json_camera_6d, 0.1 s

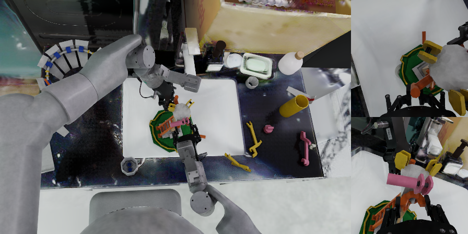R 27 32 876, -20 -85 49, 94 -30 -13, 42. L -12 -55 917, 37 40 84, -24 91 -33, 12. Camera 881, 15 -30 -94
{"right": {"position": [0.027, 0.032, 0.876], "rotation": [-0.260, -0.436, -0.862, 0.944, -0.302, -0.132], "gripper": 0.042}, "left": {"position": [-0.012, -0.055, 0.917], "rotation": [0.898, 0.079, -0.433, -0.241, 0.912, -0.333], "gripper": 0.012}}

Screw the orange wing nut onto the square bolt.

{"right": {"position": [0.028, 0.032, 0.876], "rotation": [-0.110, -0.481, -0.870, 0.964, -0.265, 0.025], "gripper": 0.000}, "left": {"position": [-0.012, -0.056, 0.918], "rotation": [0.897, 0.079, -0.434, -0.242, 0.911, -0.334], "gripper": 0.000}}
